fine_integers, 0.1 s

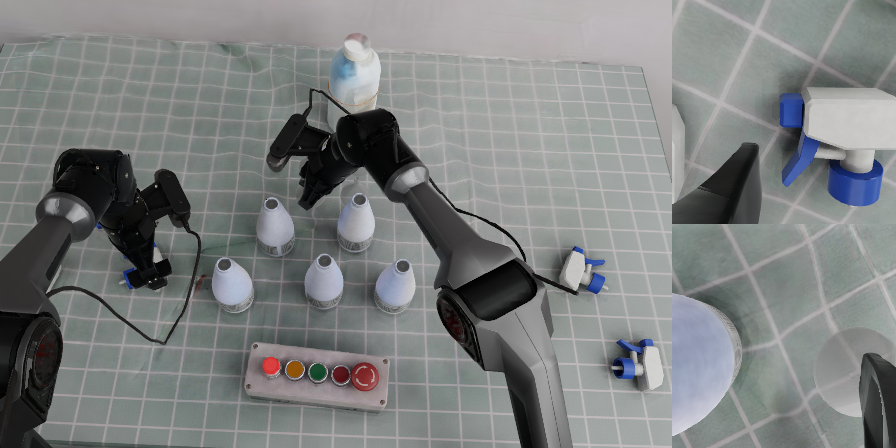R 466 32 68, 21 37 -91, 88 -47 1, 9. L 333 260 69, -3 -2 -100, -88 -47 3, 96. Camera -2 3 861, 44 -2 -90, 2 -100 3
46570,3162,6830,-24634,-14744,-5518,874,33325,26046,6916,26705,-16006,-216,9614

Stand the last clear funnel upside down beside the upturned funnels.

46471,3074,5455,-24601,-14663,-5362,48,33153,26689,6715,26750,-16650,-243,9702
